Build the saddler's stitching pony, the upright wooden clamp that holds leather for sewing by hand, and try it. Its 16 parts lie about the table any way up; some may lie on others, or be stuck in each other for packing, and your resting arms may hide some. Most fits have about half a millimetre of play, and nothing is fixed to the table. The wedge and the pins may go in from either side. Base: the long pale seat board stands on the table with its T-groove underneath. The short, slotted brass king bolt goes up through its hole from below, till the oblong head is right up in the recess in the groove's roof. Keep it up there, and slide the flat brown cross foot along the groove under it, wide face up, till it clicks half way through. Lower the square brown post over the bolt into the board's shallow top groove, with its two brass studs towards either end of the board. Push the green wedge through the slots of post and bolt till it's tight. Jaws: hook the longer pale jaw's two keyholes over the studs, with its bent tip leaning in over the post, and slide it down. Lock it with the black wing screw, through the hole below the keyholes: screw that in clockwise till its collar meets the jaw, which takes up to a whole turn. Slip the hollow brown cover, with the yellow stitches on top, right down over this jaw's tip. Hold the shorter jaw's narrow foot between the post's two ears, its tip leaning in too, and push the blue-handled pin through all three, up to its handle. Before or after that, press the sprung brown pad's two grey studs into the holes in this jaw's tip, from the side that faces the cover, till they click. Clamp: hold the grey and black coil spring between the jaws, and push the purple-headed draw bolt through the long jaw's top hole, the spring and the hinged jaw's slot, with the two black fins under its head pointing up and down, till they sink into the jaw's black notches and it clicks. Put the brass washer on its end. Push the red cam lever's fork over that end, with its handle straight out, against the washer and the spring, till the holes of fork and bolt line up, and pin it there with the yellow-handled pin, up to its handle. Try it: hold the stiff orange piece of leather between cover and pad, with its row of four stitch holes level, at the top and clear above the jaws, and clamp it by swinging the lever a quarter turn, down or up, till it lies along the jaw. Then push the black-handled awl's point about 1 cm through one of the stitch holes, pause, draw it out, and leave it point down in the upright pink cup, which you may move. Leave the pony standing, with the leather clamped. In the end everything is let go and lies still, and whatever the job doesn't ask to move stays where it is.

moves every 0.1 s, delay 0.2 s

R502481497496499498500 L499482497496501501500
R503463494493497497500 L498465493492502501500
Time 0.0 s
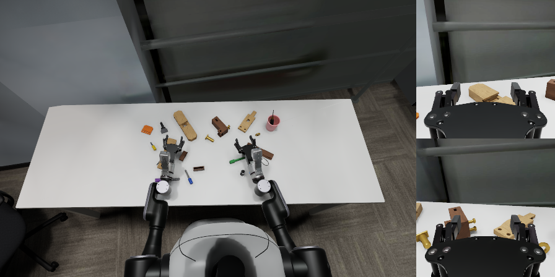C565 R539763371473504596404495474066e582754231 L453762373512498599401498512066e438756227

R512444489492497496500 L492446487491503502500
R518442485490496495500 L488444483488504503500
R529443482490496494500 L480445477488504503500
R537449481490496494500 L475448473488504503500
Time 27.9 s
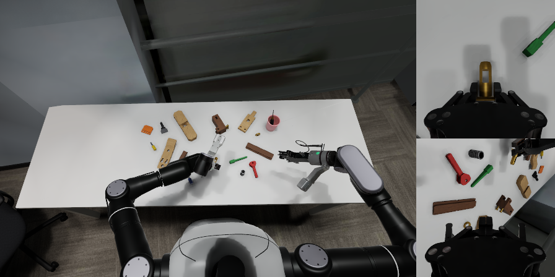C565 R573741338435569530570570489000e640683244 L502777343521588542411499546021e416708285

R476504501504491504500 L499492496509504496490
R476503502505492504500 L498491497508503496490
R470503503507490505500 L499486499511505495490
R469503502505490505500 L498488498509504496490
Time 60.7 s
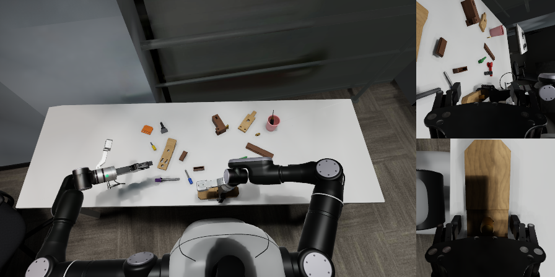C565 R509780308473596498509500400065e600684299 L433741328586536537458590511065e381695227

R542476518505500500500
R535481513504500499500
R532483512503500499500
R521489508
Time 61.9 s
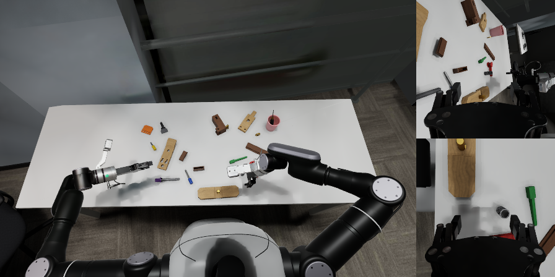C565 R541760322473596508511511401065e623668280 L433741328586536537458590511065e381695227

R521489509502500500500
R527486511502499500500
R532483514503501501500
R520489509
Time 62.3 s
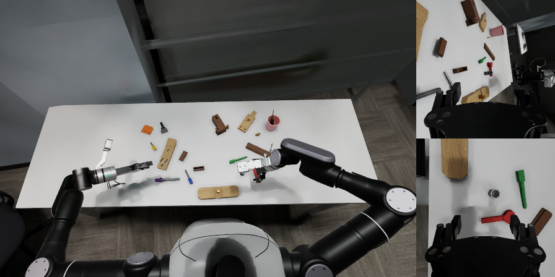C565 R551754326473596510512514402065e628666272 L433741328586536537458590511065e381695227

R520489509
R526486510502499500500
R530484514503500500500e510508481
R521490509e507508487
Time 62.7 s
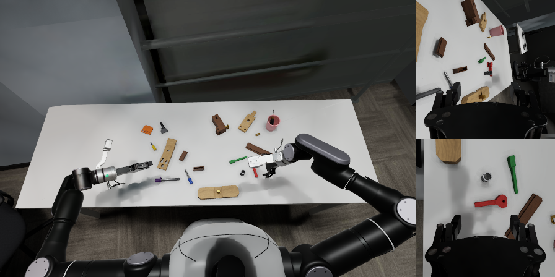C565 R562748331473595513512517402065e632667265 L433741328586536537458590511065e381695227

R516492508502501501500
R516493507503500500500
R515493507
R512494505
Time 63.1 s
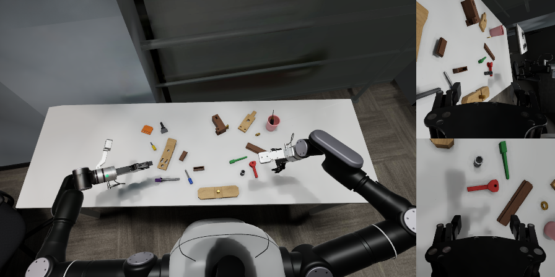C565 R569745334473595516512520403065e634669261 L433741328586536537458590511065e381695227

R510496504501500501500
R508497503
R507498502501501500500
R507498503
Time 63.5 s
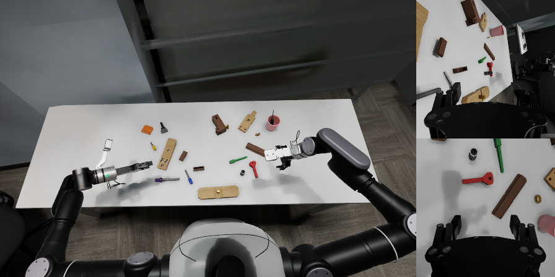C565 R572743336472594518512522403065e635670259 L433741328586536537458590511065e381695227

R507498502501500500500
R507498502
R505499501
R502500501
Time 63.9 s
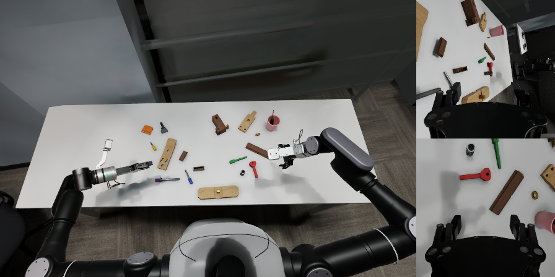C565 R575742337472594519512523403065e636670258 L433741328586536537458590511065e381695227

hold
hold
hold
R501513506497507498488
R501524513494513496488
